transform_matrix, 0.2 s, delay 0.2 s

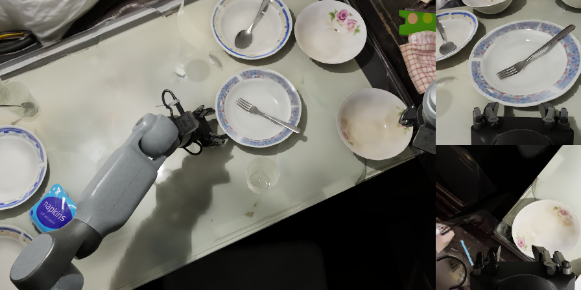R 444 -378 235, 15 -25 -96, 52 85 -14, 57. L 567 49 28, 36 -56 -75, -90 -41 -12, 69. Camera 137 96 1249, 29 -2 -96, -8 -100 0
right matrix: -0.843 0.516 0.151 0.444 0.473 0.845 -0.248 -0.378 -0.255 -0.138 -0.957 0.235; gripper: 0.057
left matrix: 0.236 -0.904 0.357 0.567 -0.719 -0.409 -0.561 0.049 0.653 -0.125 -0.747 0.028; gripper: 0.069

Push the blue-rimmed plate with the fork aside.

right matrix: -0.843 0.516 0.151 0.444 0.472 0.846 -0.248 -0.378 -0.256 -0.138 -0.957 0.235; gripper: 0.056
left matrix: 0.044 -0.966 0.256 0.612 -0.767 -0.197 -0.610 -0.011 0.640 -0.169 -0.750 0.029; gripper: 0.070
